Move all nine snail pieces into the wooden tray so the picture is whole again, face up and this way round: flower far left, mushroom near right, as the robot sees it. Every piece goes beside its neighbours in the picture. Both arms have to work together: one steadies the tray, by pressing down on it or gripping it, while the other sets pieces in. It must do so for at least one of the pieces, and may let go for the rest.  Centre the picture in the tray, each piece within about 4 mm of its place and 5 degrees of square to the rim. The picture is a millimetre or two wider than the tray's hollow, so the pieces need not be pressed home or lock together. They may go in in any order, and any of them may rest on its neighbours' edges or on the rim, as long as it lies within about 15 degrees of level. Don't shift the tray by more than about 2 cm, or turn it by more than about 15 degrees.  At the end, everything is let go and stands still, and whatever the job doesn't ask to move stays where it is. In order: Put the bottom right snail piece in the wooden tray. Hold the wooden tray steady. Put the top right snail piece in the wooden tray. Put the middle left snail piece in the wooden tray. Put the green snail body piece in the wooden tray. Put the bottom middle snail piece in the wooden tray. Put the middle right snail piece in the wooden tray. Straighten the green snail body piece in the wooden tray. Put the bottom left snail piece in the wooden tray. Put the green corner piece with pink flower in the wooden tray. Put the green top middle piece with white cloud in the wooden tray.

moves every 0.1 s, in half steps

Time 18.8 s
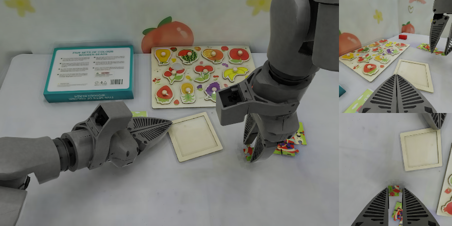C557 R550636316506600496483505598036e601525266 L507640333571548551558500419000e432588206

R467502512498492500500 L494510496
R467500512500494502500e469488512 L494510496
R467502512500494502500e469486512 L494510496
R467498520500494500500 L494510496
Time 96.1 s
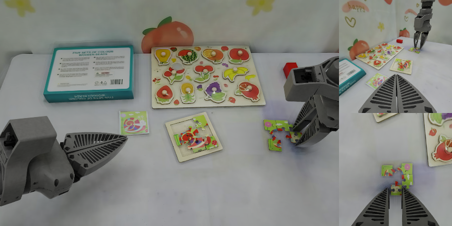C557 R582642328499600499509501600033e611514262 L485621312571548551558500419000e411578185

R498510504
R498506506
R500504506
R500504506
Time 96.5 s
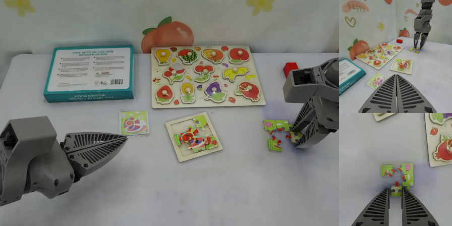C557 R582643328499600499509501600033e611515262 L485621312571548551558500419000e411578185

R500504506
R500504506502498500491
R500504506502498500491
R498504504502498500494
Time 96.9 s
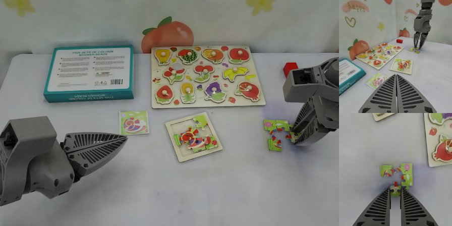C557 R582643329499600500509500600026e611515262 L485621312571548551558500419000e411578185

R500500502
hold
hold
R500496502
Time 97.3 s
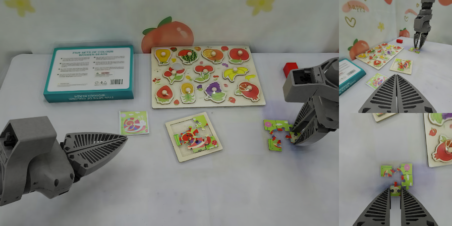C557 R582643329499600500509500600026e611515262 L485621312571548551558500419000e411578185

R500494502
R502488502
R504484500
R504476498
